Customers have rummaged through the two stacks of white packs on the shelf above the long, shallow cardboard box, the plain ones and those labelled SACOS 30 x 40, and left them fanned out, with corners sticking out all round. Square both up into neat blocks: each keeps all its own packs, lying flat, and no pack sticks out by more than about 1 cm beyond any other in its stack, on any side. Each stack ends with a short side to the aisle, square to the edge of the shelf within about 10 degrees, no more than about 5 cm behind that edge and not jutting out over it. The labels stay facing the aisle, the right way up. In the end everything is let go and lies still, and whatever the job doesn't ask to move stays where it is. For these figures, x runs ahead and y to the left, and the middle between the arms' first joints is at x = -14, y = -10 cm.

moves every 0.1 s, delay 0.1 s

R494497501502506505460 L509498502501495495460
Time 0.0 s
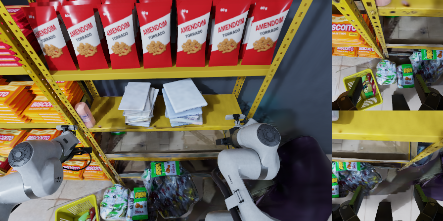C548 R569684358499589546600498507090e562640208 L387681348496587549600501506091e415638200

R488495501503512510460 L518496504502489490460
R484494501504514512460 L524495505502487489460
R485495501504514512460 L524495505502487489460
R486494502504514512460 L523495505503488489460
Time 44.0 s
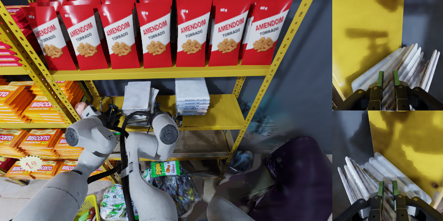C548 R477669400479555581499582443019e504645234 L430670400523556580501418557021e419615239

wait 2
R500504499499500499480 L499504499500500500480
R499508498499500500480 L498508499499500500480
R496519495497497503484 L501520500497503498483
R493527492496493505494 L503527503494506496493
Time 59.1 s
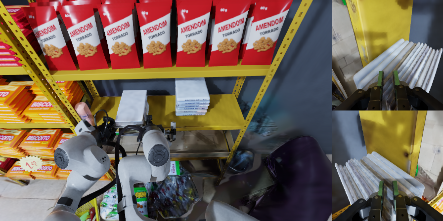C548 R468669380479555581500582443019e510656218 L429670381523556580501418557021e422626216

R488501497500497502500e505493500 L508500499499502499500
R492500497 L505499499
R495500497500499500500 L502499499
R498500496 L499498499500501500500
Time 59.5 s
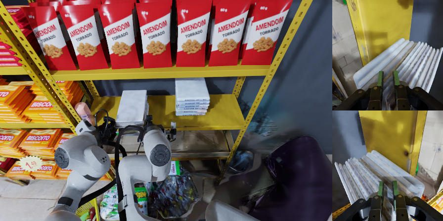C548 R467669380477555580499582443019e511654218 L429670381523556579501418558021e422626216

R501500497500501499500 L496498500
R505500497 L494498500
R508499498499502499500 L492500500500499500500
R506499498 L496500500
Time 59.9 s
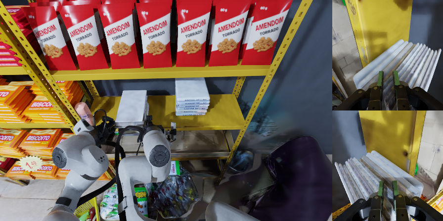C548 R468669380478555580500582443019e511655218 L427669381523556580501418557021e422626216

R502499499
hold
hold
hold
R498502485498500500480 L499502484498501500480
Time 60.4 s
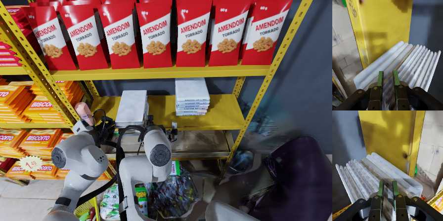C548 R469669379479556580500582443019e511655217 L427669381522556580501418557021e423627215

R495505471496500500480 L497504469495501500480
R493505459495499501484 L495505459494501500483
R497503475497499501494 L497503476497500500493
R499513484494498502500 L500513485495502498500
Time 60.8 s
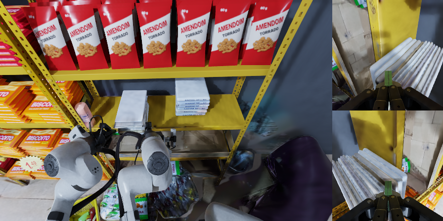C548 R467671368478560577500579439000e516659211 L426671369523560576501421562000e426635205

R499523487491498503500 L501525485491504497500
R496528478490496504500 L501530477489505497500
R497515483495497503500 L501514485494502499500e504509492
R487511496493497503500 L515510495493502498500e506497504
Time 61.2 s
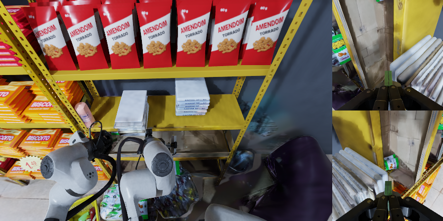C548 R467679362473567569499572430000e520657209 L427680362529568568502429570000e426638203

R474511507490497504500 L528511502490503497500
R468512510489497504500 L532513504488504497500
R483505512495498502500 L516505509494501499500
R495503508 L504501509
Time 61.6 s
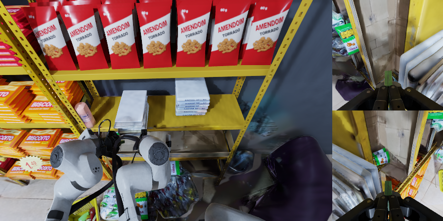C548 R458683363468574559499562422000e519650214 L436684363533575558502438579000e427634207

R500501509 L499500510
R500501511 L501501511
R499500512 L502500513
R499500512 L501500513
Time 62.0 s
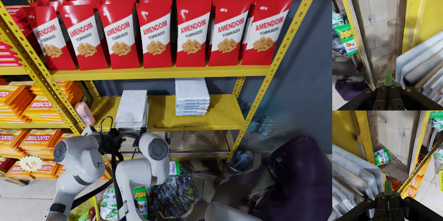C548 R458684366468574559500562422000e517648217 L436684366533575557501439579000e427631211

R499500511 L501500512
R499501512 L501500512
R499501512 L501501513
R500501513 L501501513
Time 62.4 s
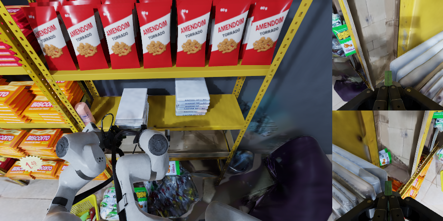C548 R458684370468574559500562421000e515646221 L436684370533575557501439579000e427627216

R500500514 L501501514
R500501515 L502501514
R500501516 L502501515
R501502517 L502502515
